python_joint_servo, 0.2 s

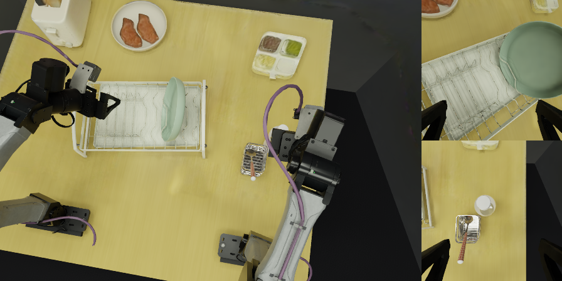R joints -12 75 91 -78 -5 -12, 283 -354 311, 49 -1 -87, 1 -100 2, 90. L joints -14 80 74 -47 17 -6, 340 174 246, 48 -42 -77, -31 -90 30, 90. Camera 41 -186 1092, 26 5 -97, 17 -99 -1
right.servo_j([-0.210, 1.308, 1.596, -1.354, -0.092, -0.207])
right.gripper.move(0.090)
left.servo_j([-0.244, 1.394, 1.284, -0.822, 0.297, -0.113])
left.gripper.move(0.090)

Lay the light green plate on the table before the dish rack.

left.servo_j([-0.436, 1.431, 1.155, -0.481, 0.444, -0.304])
